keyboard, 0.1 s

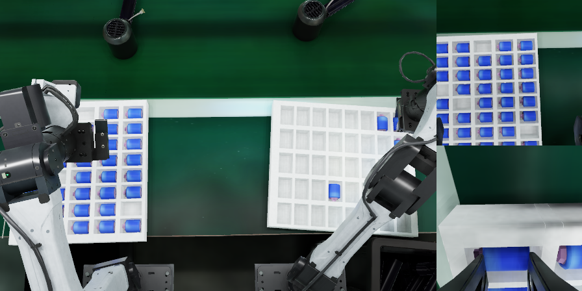R 454 1017 330, -2 100 -1, -4 -1 -100, 33. L -258 745 222, -2 88 47, 100 2 1, 98. Camera 1060, 0 97 26, 100 0 0

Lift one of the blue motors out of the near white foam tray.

R> d1 r9 w1 i1 l1 x11
